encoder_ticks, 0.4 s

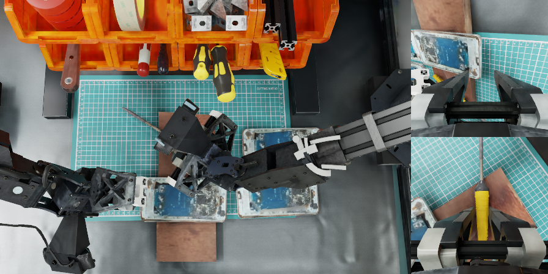R joints 18 24 18 -56 35 95, -46 13 40, 36 50 -79, 83 -56 2, 19. L joints -25 5 38 20 24 50, -139 107 60, -6 -43 -90, 4 90 -43, 38. Camera -151 -9 689, 18 -4 -98, -2 -100 3
2248,2324,2256,1413,2452,3130,19,1759,2100,2484,2280,2321,2619,38

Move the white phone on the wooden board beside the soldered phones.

2248,2324,2256,1407,2452,3138,40,1759,2100,2484,2281,2321,2619,39
